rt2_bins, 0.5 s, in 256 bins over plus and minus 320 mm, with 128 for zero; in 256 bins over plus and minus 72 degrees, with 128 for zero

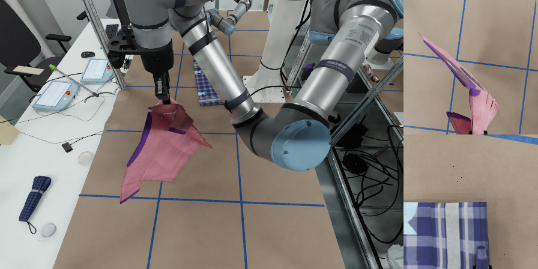R 415 -282 54, 1 -5 -100, 14 -99 5, 12. L 497 700 587, 0 0 -100, 10 -99 0, 12. Camera 379 1116 1001, 3 -58 -81, -100 -3 -1

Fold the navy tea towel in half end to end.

0 122 168 171 107 125 129 255 128 128 128 128 128 128 255
